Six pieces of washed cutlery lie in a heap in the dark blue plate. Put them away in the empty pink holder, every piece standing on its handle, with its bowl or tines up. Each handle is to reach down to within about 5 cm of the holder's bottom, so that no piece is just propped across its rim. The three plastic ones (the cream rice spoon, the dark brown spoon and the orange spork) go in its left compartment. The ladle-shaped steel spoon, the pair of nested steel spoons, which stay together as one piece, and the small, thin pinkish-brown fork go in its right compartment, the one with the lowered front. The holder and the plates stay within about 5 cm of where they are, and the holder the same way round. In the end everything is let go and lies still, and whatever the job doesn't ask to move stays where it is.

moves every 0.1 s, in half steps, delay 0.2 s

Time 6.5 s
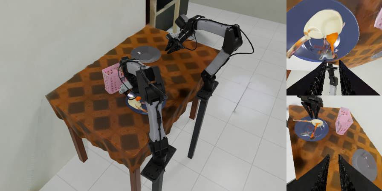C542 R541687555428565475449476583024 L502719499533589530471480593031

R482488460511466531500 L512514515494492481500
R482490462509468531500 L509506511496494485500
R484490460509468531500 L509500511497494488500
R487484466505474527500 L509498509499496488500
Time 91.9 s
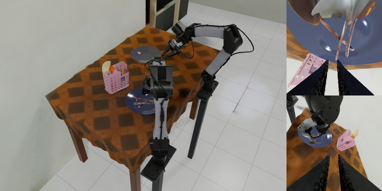C542 R535690544424546454435449556023 L505727507457588519487514402023

L500522462484502500500
L500522462484500500500
L500522462484500500500
L500520464484500500500
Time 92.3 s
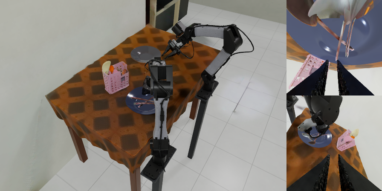C542 R535690544424546454435449556023 L505728506457588519485513402023

L500520464484500500500
L500520464484500500500
L500520464484500500500
L500520464484500500500
L500518466486500501500
L499518468486500501500
L499516468486500501500
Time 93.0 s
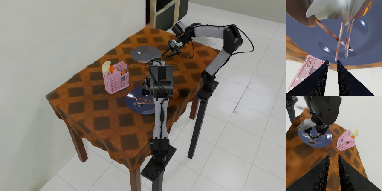C542 R535690544424546454435449556023 L505728506457588518485512402023

L499514470486500499500
L499514470486500499500
L499514470486500499500
L499514470486500501500
L499514470486500499500
L499514472488500499500
L499514472488500499500
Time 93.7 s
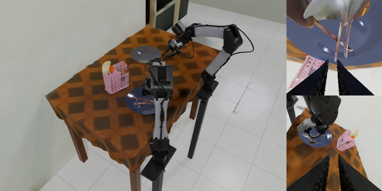C542 R535690544424546454435449556023 L505729505457589517485512402023

L499514472488500499500
L499512474488500499500
L499512476490500499500
L499512476490500499500
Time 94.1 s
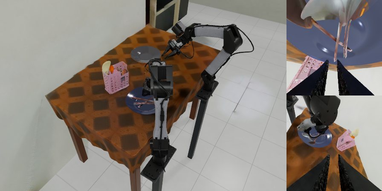C542 R535690544424546454435449556023 L505729505457589517484511402023

L499510486492500499500
L500510498498500500500
L498520496494500499500
L499530494492500501500
L499534494490500501500
L499532494490500501500
L498522496492500501500
